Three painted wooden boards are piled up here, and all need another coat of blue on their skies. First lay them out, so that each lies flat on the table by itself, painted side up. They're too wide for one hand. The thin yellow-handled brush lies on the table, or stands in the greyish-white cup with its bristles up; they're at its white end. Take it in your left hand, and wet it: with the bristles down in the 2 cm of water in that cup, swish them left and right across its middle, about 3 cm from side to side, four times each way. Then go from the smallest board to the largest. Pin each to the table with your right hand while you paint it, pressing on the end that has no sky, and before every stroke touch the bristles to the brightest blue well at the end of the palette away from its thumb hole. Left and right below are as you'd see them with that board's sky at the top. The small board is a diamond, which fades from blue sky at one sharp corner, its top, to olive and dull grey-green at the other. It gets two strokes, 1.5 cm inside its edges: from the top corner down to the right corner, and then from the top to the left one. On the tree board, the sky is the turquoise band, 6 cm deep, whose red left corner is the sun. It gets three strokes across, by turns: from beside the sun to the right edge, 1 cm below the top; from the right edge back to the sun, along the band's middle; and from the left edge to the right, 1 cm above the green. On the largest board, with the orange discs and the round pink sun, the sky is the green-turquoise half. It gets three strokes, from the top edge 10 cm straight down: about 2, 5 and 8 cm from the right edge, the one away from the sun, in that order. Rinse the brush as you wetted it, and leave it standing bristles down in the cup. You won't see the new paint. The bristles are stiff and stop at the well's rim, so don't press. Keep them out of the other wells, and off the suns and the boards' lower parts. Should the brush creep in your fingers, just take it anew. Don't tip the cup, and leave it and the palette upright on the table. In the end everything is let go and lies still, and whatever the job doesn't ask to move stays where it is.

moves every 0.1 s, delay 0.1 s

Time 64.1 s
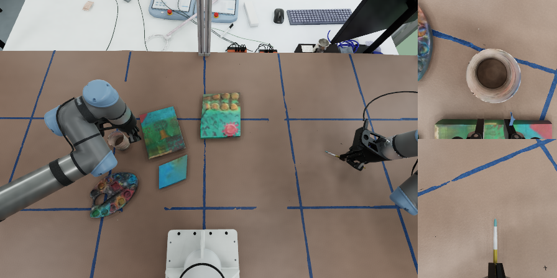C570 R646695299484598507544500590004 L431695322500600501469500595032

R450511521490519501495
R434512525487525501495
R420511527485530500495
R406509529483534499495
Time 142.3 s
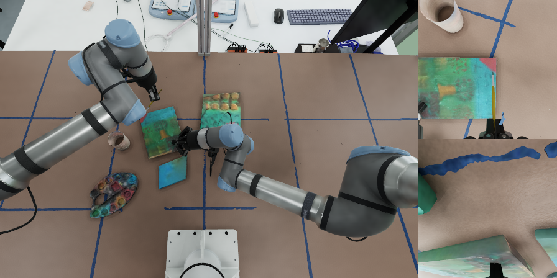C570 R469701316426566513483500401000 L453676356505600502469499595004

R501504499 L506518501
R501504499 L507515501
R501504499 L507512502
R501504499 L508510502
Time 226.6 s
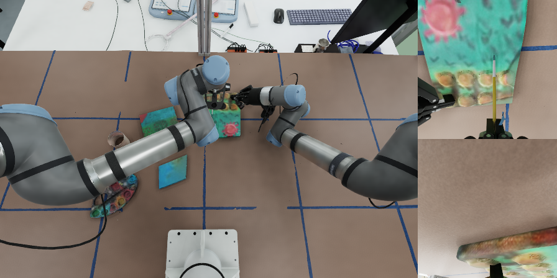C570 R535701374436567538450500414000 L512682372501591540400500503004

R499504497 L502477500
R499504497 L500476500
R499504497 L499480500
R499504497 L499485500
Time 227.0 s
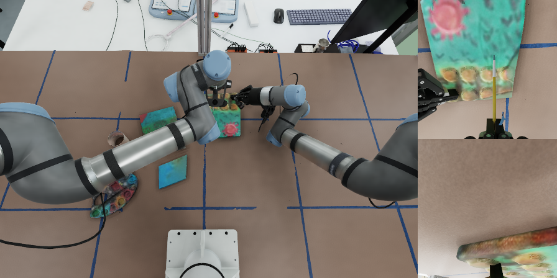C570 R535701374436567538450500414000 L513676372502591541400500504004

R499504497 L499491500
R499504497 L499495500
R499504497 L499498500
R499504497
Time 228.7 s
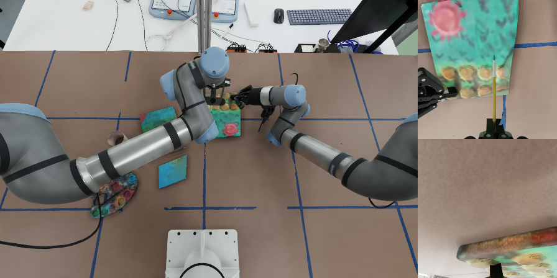C570 R535701374436567538450500414000 L510675369502591541400500506004

R499504497 L453506443501518500496
R499504497 L444501433501520499496
R499504497 L438494426501521499496
R499504497 L436486422501522499496
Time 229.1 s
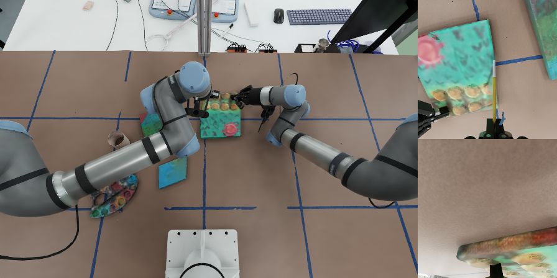C570 R535701374436567538450500414000 L498676356509591540402500521004

R499504497 L437479422502521499496
R499504497 L442475427502519500496
R499504497 L450475437502516500496
R499504497 L463479452501512500496
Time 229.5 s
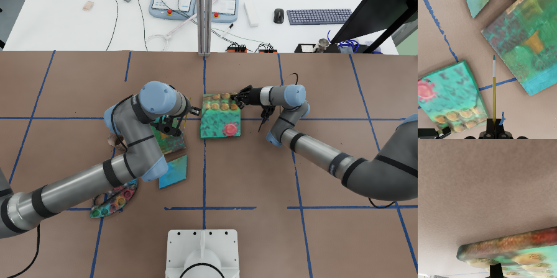C570 R535701374436567538450500414000 L483671338516590540407500537004

R499504497 L476485468501508500496
R499504497 L487491480500505500496
R499504497 L494496489
R499504497 L498498494
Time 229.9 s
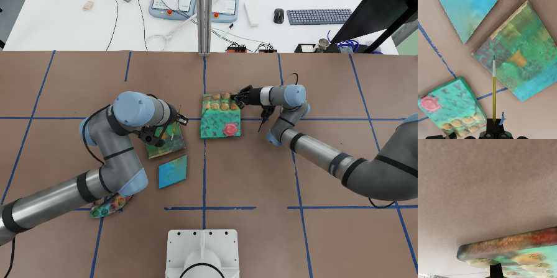C570 R535701374436567538450500414000 L477668331519590539410500543004

R499504497 L500500497
R499504497 L501500498
R499504497
R499504497
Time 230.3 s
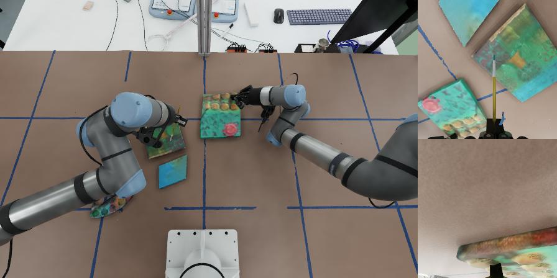C570 R535701374436567538450500414000 L477667330519590539410500544004

R499504497
R499504497
R499504497
R499504497
R499504497
R499504497
R499504497 L495503495500501500496
R499504497 L481512480500506500496
R499504497 L461522458501512500496
R499504497 L441527433501519499496
R499504497 L424527413501525499496
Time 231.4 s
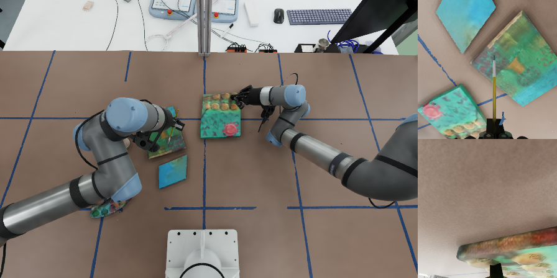C570 R535701374436567538450500414000 L474670326520590538412500548004

R499504497 L414519400502528498496
R499504497 L431511420501523499496
R499504497 L434501421502522498496
R499504497 L442493430502520499496
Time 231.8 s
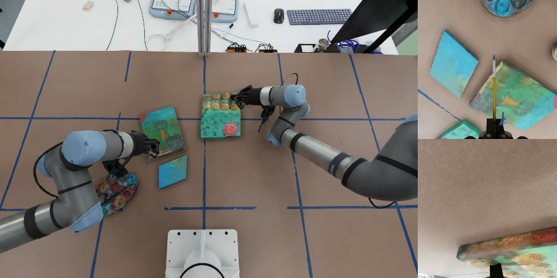C570 R535701374436567538450500414000 L454676303530590533425500566004

R499504497 L453490442501516499496
R499504497 L467491460501512499496
R499504497 L480493476501507499496
R499504497 L489496487500504499496
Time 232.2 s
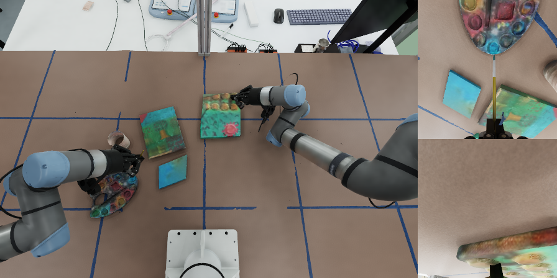C570 R535701374436567538450500414000 L443674290534589530434500575004

R499504497 L495498493
R499504497 L497498497
R499504497 L498499498
R499504497
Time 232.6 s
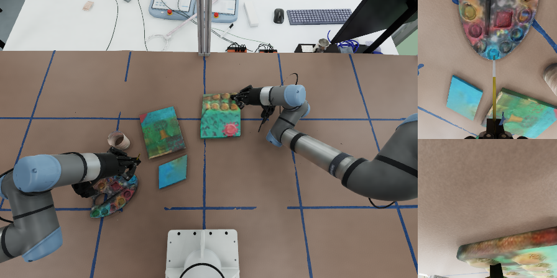C570 R535701374436567538450500414000 L442674288535589530435500576004

R499504497
R499504497
R499504497
R499504497
R499504497
R499504497
R499504497
R499504497 L501506501
R499504497 L501512501
R499504497 L501518501
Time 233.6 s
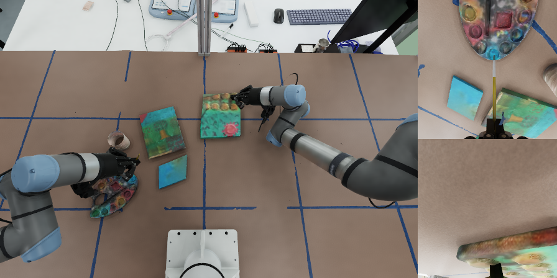C570 R535701374436567538450500414000 L442674288535589529435500576004

R499504497 L501519500
R499504497 L501521500
R499504497 L502522501
R499504497 L502518501
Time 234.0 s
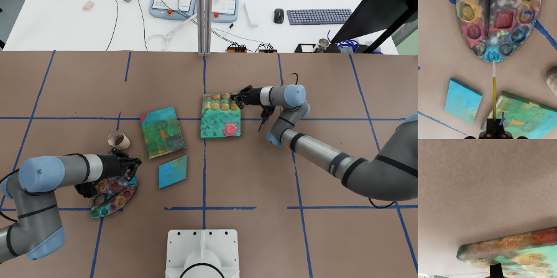C570 R535701374436567538450500414000 L442679289535589530435500576004

R499504497 L503515501
R499504497 L504511502
R499504497 L504509502
R499504497 L505507503
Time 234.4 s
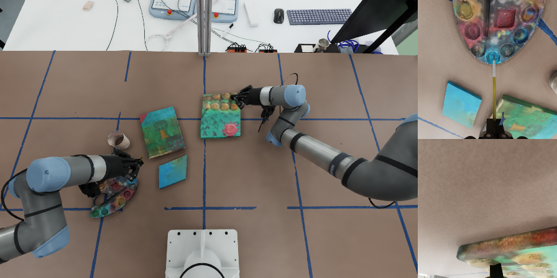C570 R535701374436567538450500414000 L443682289535589530435500576004

R499504497 L505506503
R499504497 L505506503
R499504497 L504505502
R499504497 L503503502
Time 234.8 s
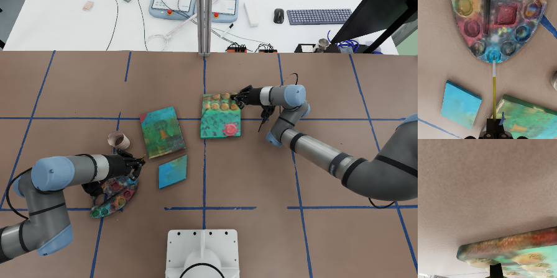C570 R535701374436567538450500414000 L444683290535589530435500576004

R499504497 L502502501
R499504497
R499504497 L499495499
R499504497 L497490498
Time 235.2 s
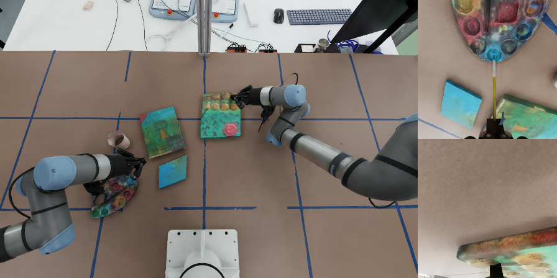C570 R535701374436567538450500414000 L445683290535589530435500576004

R499504497 L496484496
R499504497 L494480496
R499504497 L494478495
R499504497 L494477495
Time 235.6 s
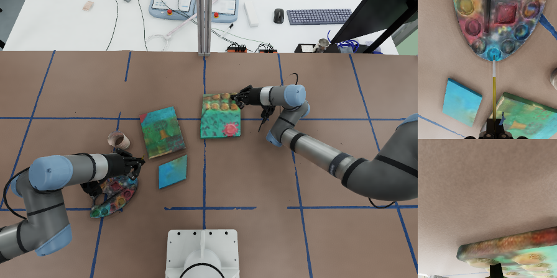C570 R535701374436567538450500414000 L444680290536589530435500576004

R499504497 L494476495
R499504497 L495481496
R499504497 L496487497
R499504497 L497492498
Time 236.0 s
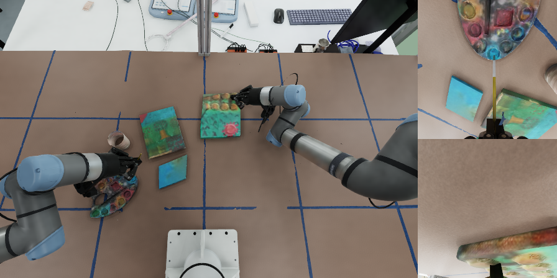C570 R535701374436567538450500414000 L443675289536589530435500576004

R499504497 L498496499
R499504497 L499498499
R499504497
R499504497
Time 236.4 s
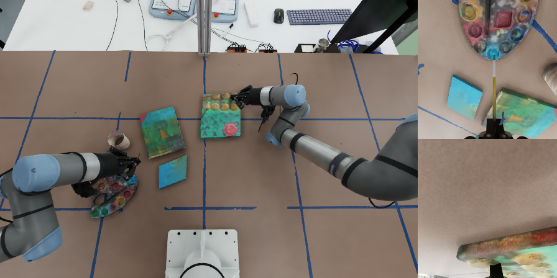C570 R535701374436567538450500414000 L442673288535589529435500576004

R499504497
R499504497
R499504497
R499504497
R499504497
R499504497
R499504497
R499504497 L500506500
R499504497 L500512500
R499504497 L500518500
R499504497 L501519501
R499504497 L502520501501500499496
R499504497 L502521502
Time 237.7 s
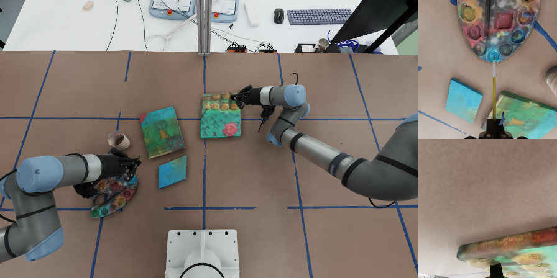C570 R535701374436567538450500414000 L442678288535589529436500576004

R499504497 L502518502
R499504497 L503514503
R499504497 L504510503
R499504497 L505508504
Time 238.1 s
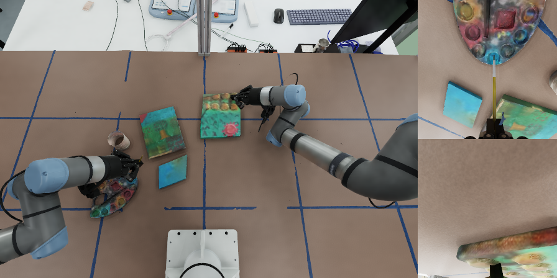C570 R535701374436567538450500414000 L442682289536588530436500576004

R499504497 L505506504
R499504497 L505506505
R499504497 L505505505
R499504497 L504504504
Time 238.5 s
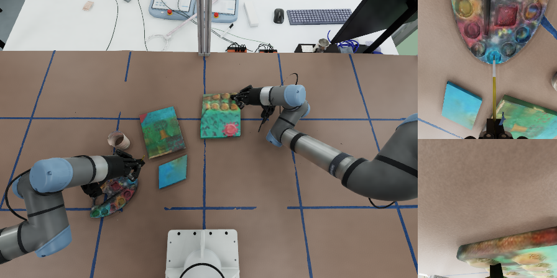C570 R535701374436567538450500414000 L444683289536588530436500576004

R499504497 L503502503
R499504497 L502501502
R499504497 L501501502
R499504497 L499494501
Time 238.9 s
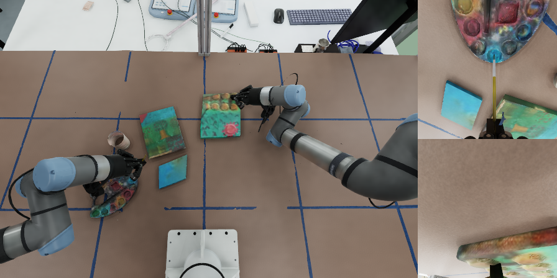C570 R535701374436567538450500414000 L444684290536588530436500576004

R499504497 L498489499
R499504497 L496483498
R499504497 L495479497
R499504497 L494477496
R499504497 L494476496
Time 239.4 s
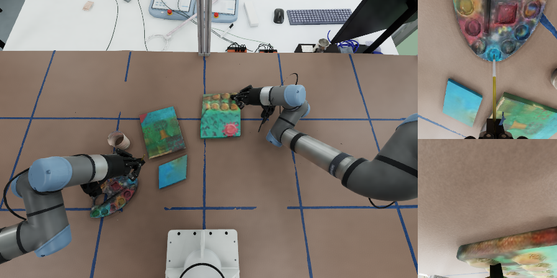C570 R535701374436567538450500414000 L444680289536588530436500576004

R499504497 L494475496
R499504497 L495480497
R499504497 L497486498
R499504497 L498492499
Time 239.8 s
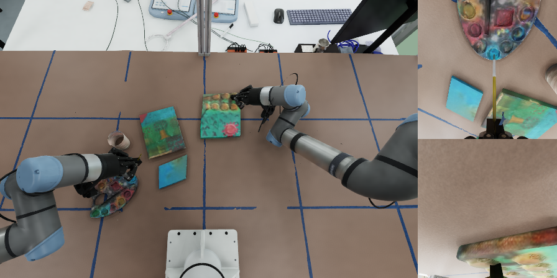C570 R535701374436567538450500414000 L442675288536588530436500576004

R499504497 L499496500
R499504497 L499497500
R499504497
R499504497
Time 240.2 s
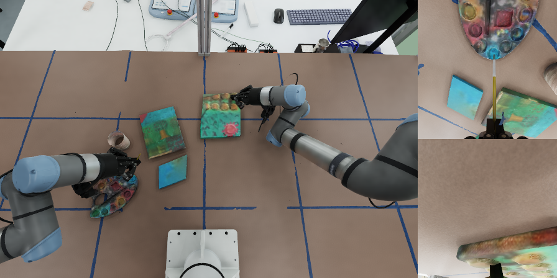C570 R535701374436567538450500414000 L442674288536588530436500576004

R499504497
R499504497
R499504497
R499504497
R499504497
R499504497
R499504497
R499504497 L508502506
R499504497 L529503521500498500496
R499504497 L559502541501496500496
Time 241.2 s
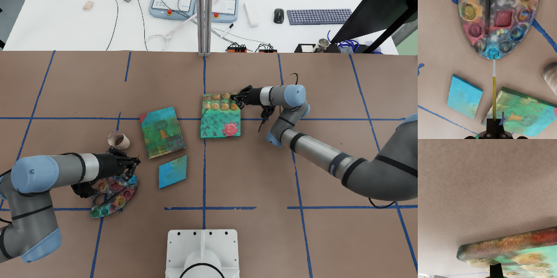C570 R535701374436567538450500414000 L443674289536588530435500576004

R499504497 L589496562501494500496
R499504497 L609486575501493499496
R499504497 L590485561501494499496
R499504497 L588477558500494499496
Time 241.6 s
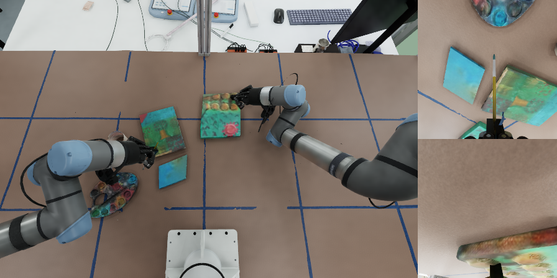C570 R535701374436567538450500414000 L464673304535588533432500573004

R499504497 L570477546500495499496
R499504497 L550482532500497500496
R499504497 L532488521
R499504497 L517493511
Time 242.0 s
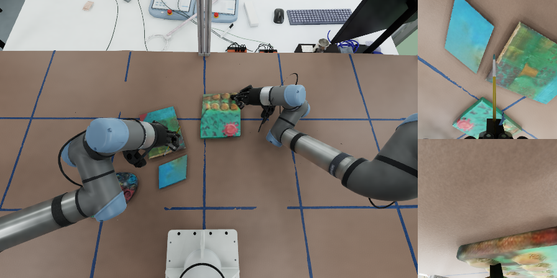C570 R535701374436567538450500414000 L479668314534588534429500571004

R499504497 L508497506
R499504497 L504499503
R499504497 L502499502
R499504497
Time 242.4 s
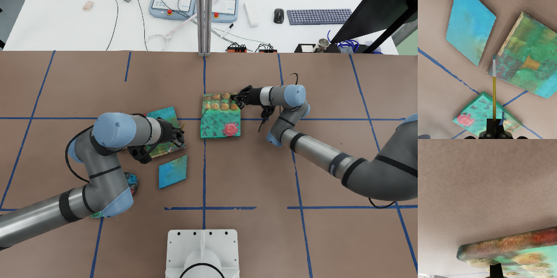C570 R535701374436567538450500414000 L481667315534588534429500571004

R499504497
R499504497
R499504497
R499504497
R499504497
R499504497
R499504497
R499504497 L505503503
R499504497 L519508514500499500496
R499504497 L539515529500497500496
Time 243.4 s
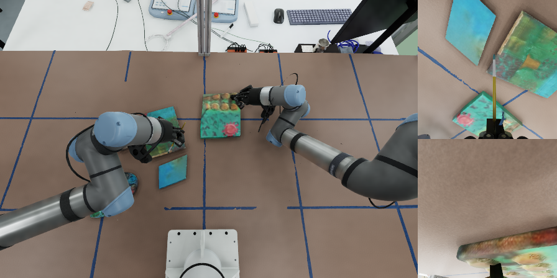C570 R535701374436567538450500414000 L481668316534588534429500571004

R499504497 L562519544500496499496
R499504497 L581520557501494499496
R499504497 L593517564501494499496
R499504497 L596511564501494499496
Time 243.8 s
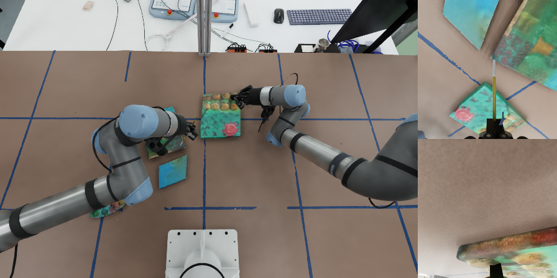C570 R535701374436567538450500414000 L496673326533588535427500568004

R499504497 L589505557501494499496
R499504497 L571500544501496500496
R499504497 L548498529501497500496
R499504497 L529497518
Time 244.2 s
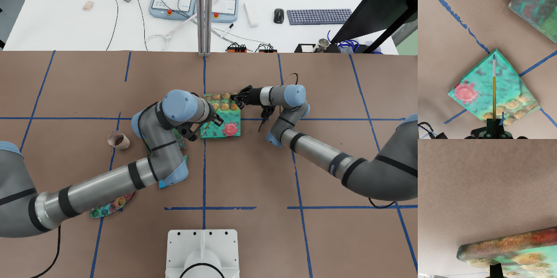C570 R535701374436567538450500414000 L516674339532587537424500565004

R499504497 L515497510
R499504497 L508498505
R499504497 L504498503
R499504497 L503498502
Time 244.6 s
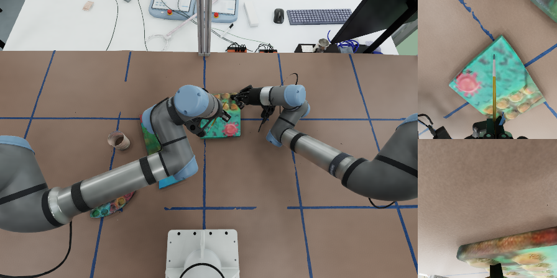C570 R535701374436567538450500414000 L519674341531587538423500564004

R499504497 L502499501
R499504497
R499504497
R499504497
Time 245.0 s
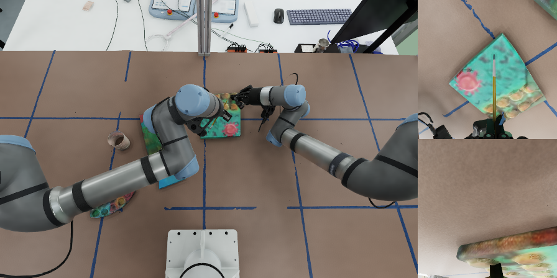C570 R535701374436567538450500414000 L520674342531587538423500564004

R499504497
R499504497
R499504497
R499504497
R499504497 L499500500499492500496
R499504497 L499500500499484500496
R499504497 L499501500499477500496
R499504497 L500500499500472500496
R499504497 L500500499500469500496
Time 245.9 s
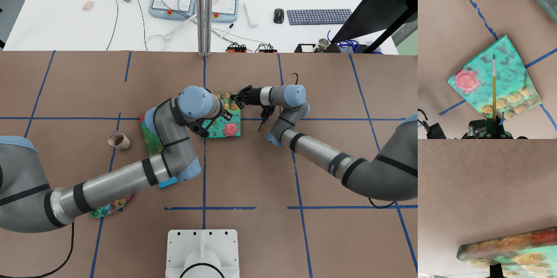C570 R535701374436567538450500414000 L519674342526587541415500553004

R499504497 L500500499500468500496
R499504497 L500501499500467500496
R499504497 L500501499500467499496
R499504497 L500504500500469500496
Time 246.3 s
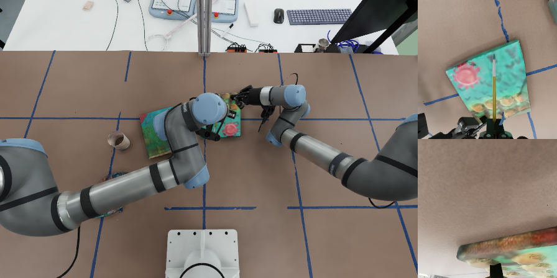C570 R535701374436567538450500414000 L519674342514587547404500528004

R499504497 L500507500500470500496
R499504497 L500512503500478500496
R499504497 L501516504500485500496
R499504497 L501515504500492500496
